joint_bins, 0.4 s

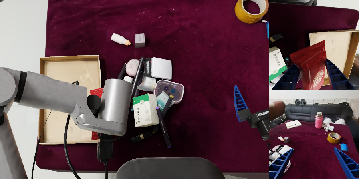R joints 28 -8 -31 -131 98 -50 33, 343 -322 246, 94 24 -26, 25 -97 -1, 102. L joints -94 44 -98 -119 -100 -76 -9, 261 116 133, 0 21 -98, -2 98 21, 53. Camera 127 18 1151, 23 -1 -97, -2 -100 0

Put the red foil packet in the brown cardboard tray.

128 128 128 128 128 128 128 255 177 157 113 151 81 154 168 30
